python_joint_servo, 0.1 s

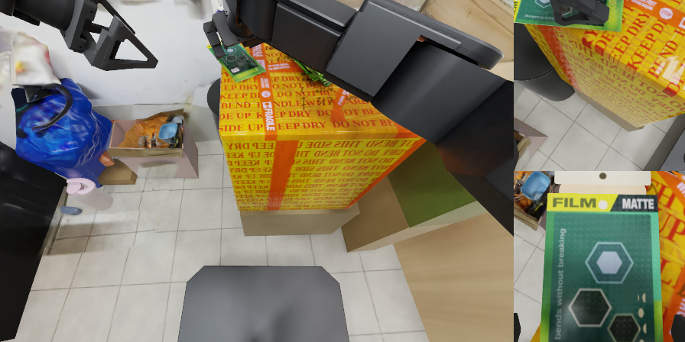R joints -72 0 70 -60 -60 -24 65, 734 86 33, 47 27 -84, 51 -86 1, 90. L joints 49 -51 -29 104 79 -18 -79, 569 227 131, 40 -53 -74, -80 -59 -1, 99. Torso joints 120. Base. Camera 219 26 327, 50 0 -87, 1 -100 0
right.servo_j([-1.250, 0.004, 1.224, -1.048, -1.056, -0.415, 1.128])
right.gripper.move(0.090)
left.servo_j([0.852, -0.895, -0.512, 1.810, 1.381, -0.306, -1.375])
left.gripper.move(0.099)
torso.move(0.120)
base.move(0.000, 0.000, 0.000)

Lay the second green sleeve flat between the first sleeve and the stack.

right.servo_j([-1.277, 0.045, 1.210, -1.122, -1.065, -0.425, 1.172])
right.gripper.move(0.089)
base.move(0.000, 0.000, 0.002)
